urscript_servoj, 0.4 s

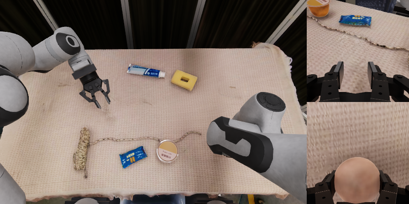R joints -27 -10 21 -169 7 149 40, 273 -291 71, -19 3 -98, -97 13 19, 53. L joints 24 47 -19 -95 -10 85 112, 451 217 72, -74 -45 -50, -52 86 0, 33. Camera 157 -12 828, 37 1 -93, 1 -100 -1
servoj([-0.4769, -0.1707, 0.3630, -2.9563, 0.1217, 2.5997, 0.6902]) # right
rq_move(97) # right
servoj([0.4126, 0.8237, -0.3299, -1.6536, -0.1769, 1.4810, 1.9468]) # left
rq_move(155) # left

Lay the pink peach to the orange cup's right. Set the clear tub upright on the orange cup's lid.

servoj([-0.4768, -0.1760, 0.3609, -2.9547, 0.1239, 2.5938, 0.6857]) # right
rq_move(218) # right
servoj([0.4171, 0.8097, -0.3334, -1.6615, -0.1835, 1.4691, 1.9439]) # left
rq_move(254) # left
